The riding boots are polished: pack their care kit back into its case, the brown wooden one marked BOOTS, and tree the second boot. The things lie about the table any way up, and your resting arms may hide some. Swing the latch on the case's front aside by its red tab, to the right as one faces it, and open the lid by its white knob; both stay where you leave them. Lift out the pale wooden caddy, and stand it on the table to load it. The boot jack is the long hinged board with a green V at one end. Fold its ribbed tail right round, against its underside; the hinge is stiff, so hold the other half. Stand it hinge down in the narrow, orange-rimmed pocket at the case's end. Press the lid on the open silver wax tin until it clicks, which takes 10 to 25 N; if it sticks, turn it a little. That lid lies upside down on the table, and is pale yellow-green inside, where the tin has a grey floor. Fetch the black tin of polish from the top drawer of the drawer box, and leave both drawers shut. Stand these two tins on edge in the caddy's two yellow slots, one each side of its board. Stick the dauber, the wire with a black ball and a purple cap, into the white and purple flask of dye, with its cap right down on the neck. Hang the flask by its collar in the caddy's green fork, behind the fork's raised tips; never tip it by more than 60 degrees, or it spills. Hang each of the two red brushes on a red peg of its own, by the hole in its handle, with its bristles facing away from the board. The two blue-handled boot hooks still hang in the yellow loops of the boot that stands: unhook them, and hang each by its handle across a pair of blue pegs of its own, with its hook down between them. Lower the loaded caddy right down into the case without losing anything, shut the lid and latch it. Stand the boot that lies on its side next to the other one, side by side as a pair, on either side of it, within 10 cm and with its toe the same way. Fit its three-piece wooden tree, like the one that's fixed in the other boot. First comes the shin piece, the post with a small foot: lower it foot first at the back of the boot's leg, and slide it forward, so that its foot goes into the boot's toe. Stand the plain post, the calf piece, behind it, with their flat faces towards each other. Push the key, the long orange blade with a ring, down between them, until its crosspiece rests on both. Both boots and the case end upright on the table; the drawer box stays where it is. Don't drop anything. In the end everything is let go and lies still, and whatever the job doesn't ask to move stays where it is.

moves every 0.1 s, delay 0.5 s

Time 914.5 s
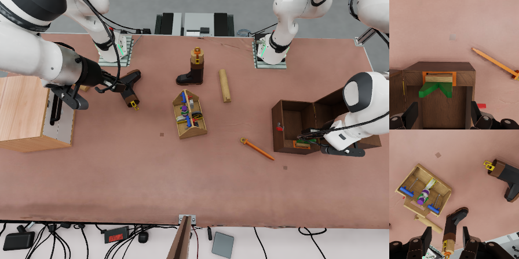C571 R435634338532589533421505561049e371572426 L623680301502600509400501509077e623577410

L468495518
L465494519500498500460
L464494519500498500460
L460494520500497500460
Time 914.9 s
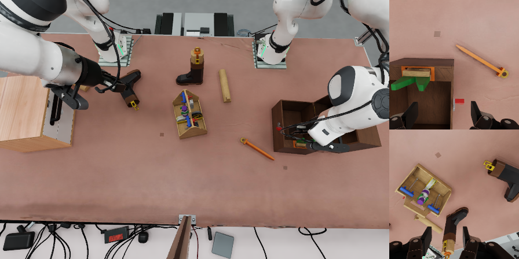C571 R435634338532589533421505561049e371572426 L611679305502600510400502508077e620576413

L468496517500498500475
L466495518500498500491
L465494518500497500500
L460493519499497500500
